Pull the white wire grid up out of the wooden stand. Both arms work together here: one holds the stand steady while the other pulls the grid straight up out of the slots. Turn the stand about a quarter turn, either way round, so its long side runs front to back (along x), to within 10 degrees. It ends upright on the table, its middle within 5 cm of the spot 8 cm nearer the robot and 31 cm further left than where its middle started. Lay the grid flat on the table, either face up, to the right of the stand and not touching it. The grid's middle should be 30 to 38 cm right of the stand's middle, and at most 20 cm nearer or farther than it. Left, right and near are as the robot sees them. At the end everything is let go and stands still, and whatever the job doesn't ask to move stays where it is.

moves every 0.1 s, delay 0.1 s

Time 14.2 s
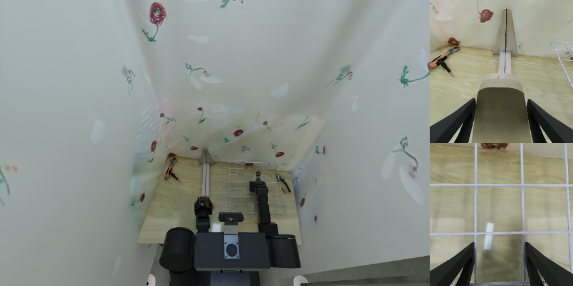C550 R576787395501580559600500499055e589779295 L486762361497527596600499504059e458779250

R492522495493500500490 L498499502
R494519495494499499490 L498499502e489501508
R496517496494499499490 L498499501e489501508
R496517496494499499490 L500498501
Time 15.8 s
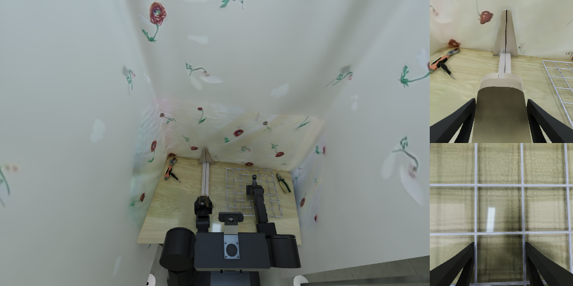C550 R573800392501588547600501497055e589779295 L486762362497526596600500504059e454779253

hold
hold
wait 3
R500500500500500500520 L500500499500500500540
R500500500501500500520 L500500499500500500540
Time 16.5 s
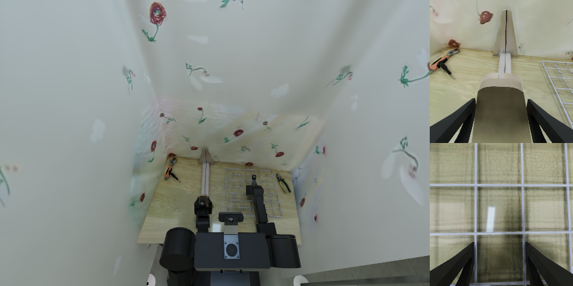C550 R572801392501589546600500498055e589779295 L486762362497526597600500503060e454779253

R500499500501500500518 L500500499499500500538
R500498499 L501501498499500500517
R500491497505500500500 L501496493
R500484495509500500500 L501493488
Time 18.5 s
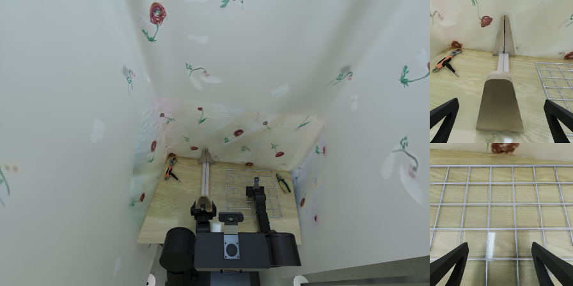C550 R572785388501572570600500499073e590781285 L487756352497527596600500503099e453777247

R503503497 L498496498
R502503498 L498498498
R502501499 L499499498
hold
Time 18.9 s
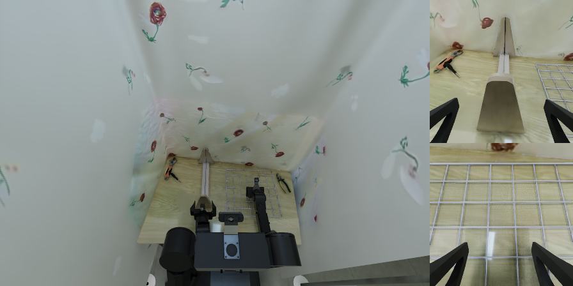C550 R572786388501572569600500499073e590781284 L487755352497526597600500503099e453777247

hold
hold
hold
hold
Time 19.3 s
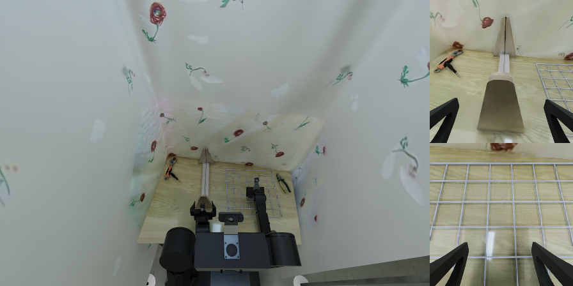C550 R572786387501572569600500499073e590781284 L487755352497526596600500503099e453777247

hold
hold
hold
hold
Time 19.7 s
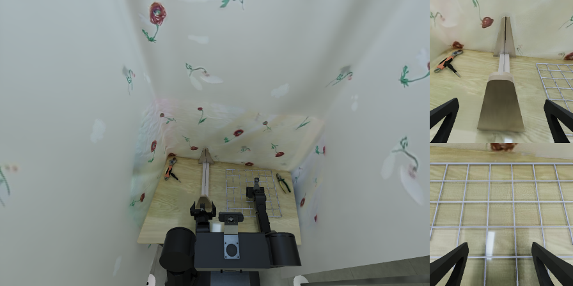C550 R572786387501572569600500499073e590781284 L487755351497526596600500503099e453777246

hold
hold
hold
hold
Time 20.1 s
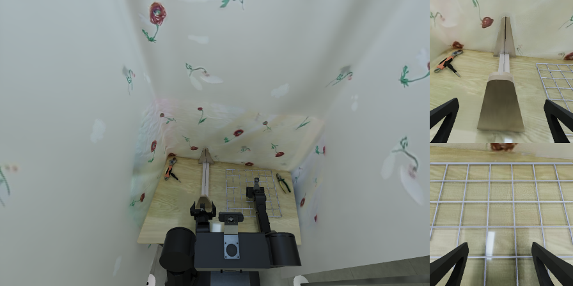C550 R572786387501572569600500499073e590781284 L487755351497526596600500503099e453777246

hold
hold
hold
hold
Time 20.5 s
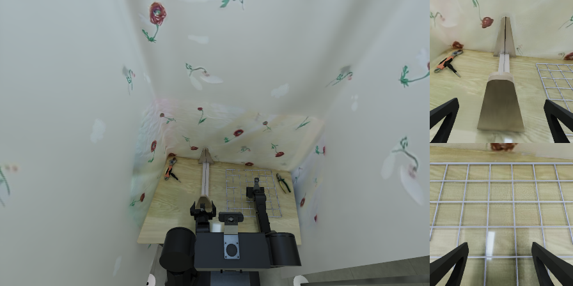C550 R572786387501572569600500499073e590781284 L487755351497526596600500503099e453777246

done
